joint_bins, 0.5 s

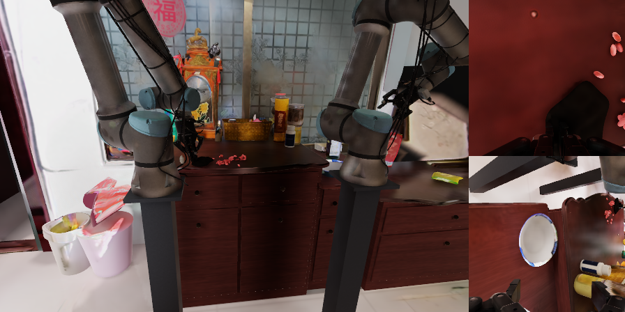R joints 17 -73 95 -68 -70 -71, 324 -654 295, 14 72 -68, 13 67 73, 82. L joints 50 -103 157 -149 -101 154, 253 244 134, -5 -21 -98, -25 -94 21, 9. Camera -715 199 445, 95 -13 -30, -13 -99 1

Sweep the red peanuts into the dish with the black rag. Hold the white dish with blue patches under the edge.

127 128 123 133 128 128 255 128 128 128 128 128 128 0
